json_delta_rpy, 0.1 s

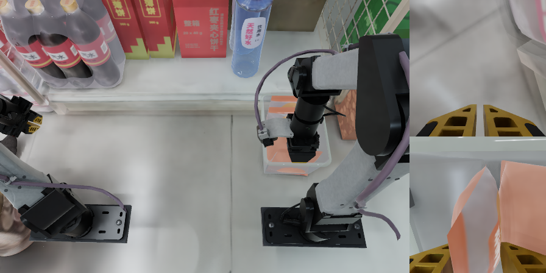R 184 -240 116, -23 -1 -97, 97 -1 -23, 32. L 277 466 75, 21 -13 -97, 86 -45 24, 4. Camera -93 -45 783, 43 4 -90, 2 -100 -3

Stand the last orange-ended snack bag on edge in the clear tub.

{"right": {"position": {"x": 0.6, "y": -0.1, "z": 0.0}, "grip": 0.40}}
